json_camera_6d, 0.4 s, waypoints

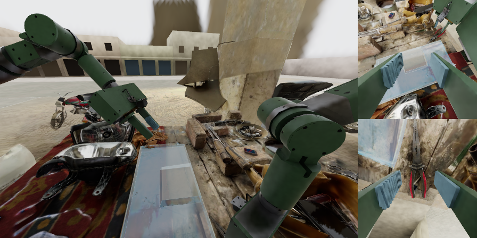R 156 277 260, 0 90 43, 85 -22 47, 55. L -85 33 357, 63 75 22, -17 40 -90, 48. Base. Camera 430, 0 -91 -42
{"right": {"position": [0.156, 0.277, 0.260], "rotation": [-0.520, -0.367, 0.772, 0.854, -0.222, 0.470], "gripper": 0.055}, "left": {"position": [-0.085, 0.033, 0.357], "rotation": [0.757, -0.530, -0.381, -0.170, 0.404, -0.899], "gripper": 0.048}, "base": [0.000, 0.000, 0.000]}

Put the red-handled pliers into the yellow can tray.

{"right": {"position": [0.155, 0.293, 0.267], "rotation": [-0.526, -0.366, 0.768, 0.851, -0.219, 0.478], "gripper": 0.056}, "left": {"position": [-0.085, 0.032, 0.357], "rotation": [0.757, -0.531, -0.380, -0.168, 0.404, -0.899], "gripper": 0.047}, "base": [0.000, 0.000, 0.000]}
